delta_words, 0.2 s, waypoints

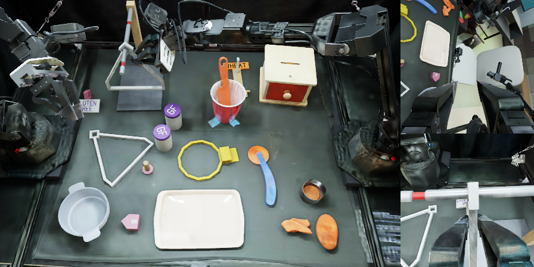R -171 609 611, -91 41 3, 3 -2 100, 9. L -235 490 342, 62 54 -57, 4 -75 -66, 30. Camera 812, 0 85 52, 100 0 0

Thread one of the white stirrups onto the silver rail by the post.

R left 3 down 2 away 30 ccw 1 tipright 1 close 9 L up 1 tipaway 0 close 2
